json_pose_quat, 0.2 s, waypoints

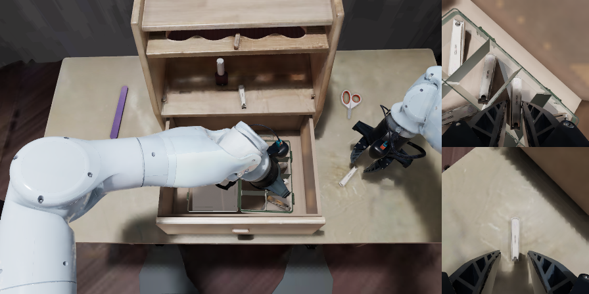R 452 -327 63, -26 23 -94, 67 74 0, 30. L 396 -103 56, 3 -38 -92, -75 -61 23, 18. Camera 150 -9 867, 39 5 -92, 2 -100 -5
{"right": {"position": [0.452, -0.327, 0.063], "rotation": [0.162, -0.352, -0.920, -0.061], "gripper": 0.030}, "left": {"position": [0.396, -0.103, 0.056], "rotation": [0.172, 0.893, -0.404, 0.095], "gripper": 0.018}}

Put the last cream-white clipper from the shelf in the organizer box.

{"right": {"position": [0.452, -0.327, 0.064], "rotation": [0.162, -0.352, -0.920, -0.062]}, "left": {"position": [0.395, -0.102, 0.065], "rotation": [0.174, 0.894, -0.403, 0.095], "gripper": 0.017}}
